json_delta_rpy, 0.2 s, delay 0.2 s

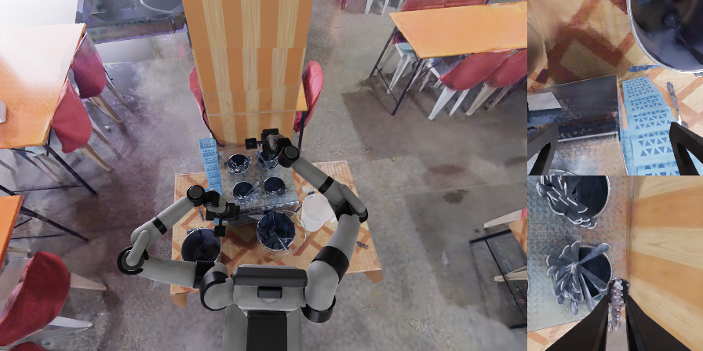R 582 27 436, 45 31 -84, 84 17 51, 13. L 307 188 268, 1 1 -100, -2 100 1, 89. Camera -121 23 1398, 50 0 -87, 4 -100 2

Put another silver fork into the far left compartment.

{"right": {"position": {"x": 2.3, "y": 10.3, "z": 4.3}, "rotation": {"roll": 2.1, "pitch": 1.7, "yaw": -0.8}, "grip": 0.00}, "left": {"grip": 1.00}}
